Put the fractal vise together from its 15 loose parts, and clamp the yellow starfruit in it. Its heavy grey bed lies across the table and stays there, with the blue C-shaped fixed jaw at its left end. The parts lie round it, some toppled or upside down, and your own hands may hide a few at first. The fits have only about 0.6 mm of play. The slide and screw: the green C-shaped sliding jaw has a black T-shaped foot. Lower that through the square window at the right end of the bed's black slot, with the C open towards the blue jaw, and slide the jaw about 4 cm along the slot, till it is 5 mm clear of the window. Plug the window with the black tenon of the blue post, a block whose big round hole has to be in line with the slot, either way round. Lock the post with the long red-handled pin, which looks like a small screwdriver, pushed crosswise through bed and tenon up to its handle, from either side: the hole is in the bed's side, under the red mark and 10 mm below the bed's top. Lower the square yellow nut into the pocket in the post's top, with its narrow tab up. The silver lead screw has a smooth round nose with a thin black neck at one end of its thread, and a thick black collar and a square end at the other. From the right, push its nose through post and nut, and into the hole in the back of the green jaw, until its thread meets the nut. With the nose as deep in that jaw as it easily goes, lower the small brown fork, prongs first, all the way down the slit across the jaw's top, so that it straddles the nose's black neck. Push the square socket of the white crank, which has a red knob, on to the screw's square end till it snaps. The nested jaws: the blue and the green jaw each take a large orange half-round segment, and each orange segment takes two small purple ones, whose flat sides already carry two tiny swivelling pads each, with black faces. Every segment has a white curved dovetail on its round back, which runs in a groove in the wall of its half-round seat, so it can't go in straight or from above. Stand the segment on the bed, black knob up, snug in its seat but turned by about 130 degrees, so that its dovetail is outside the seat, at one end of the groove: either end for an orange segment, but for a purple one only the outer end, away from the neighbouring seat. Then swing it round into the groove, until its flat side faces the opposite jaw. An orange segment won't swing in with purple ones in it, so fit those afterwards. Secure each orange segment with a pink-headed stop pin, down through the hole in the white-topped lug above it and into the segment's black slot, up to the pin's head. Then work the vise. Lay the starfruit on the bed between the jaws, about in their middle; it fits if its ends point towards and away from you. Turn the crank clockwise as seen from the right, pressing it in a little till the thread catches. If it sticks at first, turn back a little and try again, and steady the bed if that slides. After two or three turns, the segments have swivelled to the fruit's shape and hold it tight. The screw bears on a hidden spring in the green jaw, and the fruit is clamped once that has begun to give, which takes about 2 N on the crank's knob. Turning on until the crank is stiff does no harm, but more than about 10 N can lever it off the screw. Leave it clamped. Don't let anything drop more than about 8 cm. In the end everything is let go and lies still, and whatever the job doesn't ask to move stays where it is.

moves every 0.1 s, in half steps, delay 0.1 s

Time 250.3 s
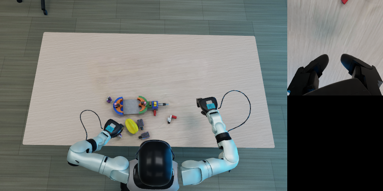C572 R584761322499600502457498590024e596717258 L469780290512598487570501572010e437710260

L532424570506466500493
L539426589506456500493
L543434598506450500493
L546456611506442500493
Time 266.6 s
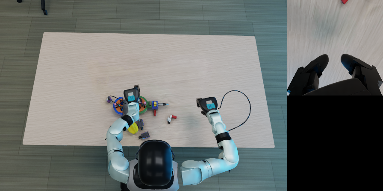C572 R584761322499600502457498590024e596717258 L496778348525587542498457590000e473736284

L480508499496492502500
L486508498497494500500
L491506498
L496504499
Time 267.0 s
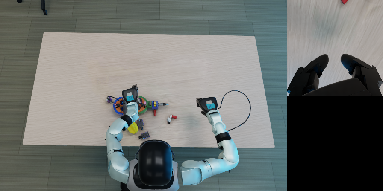C572 R584761322499600502457498590024e596717258 L493779348523588541496459591000e472736284

hold
hold
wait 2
L500492487493498499500
L501482477486496498500
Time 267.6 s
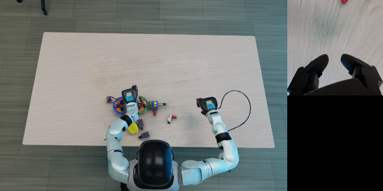C572 R584761322499600502457498590024e596717258 L493779348523588541495459591000e471735284

L498478441461488496500
L499474412441482492500
L500494387428478488500
L502514375421476487500
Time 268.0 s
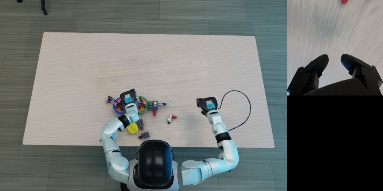C572 R584761322499600502457498590024e596717258 L492776337523595520486483598000e466733284

L501532395434480488500
L497540418447482491500
L497544455470490495500
L500542479486494498500
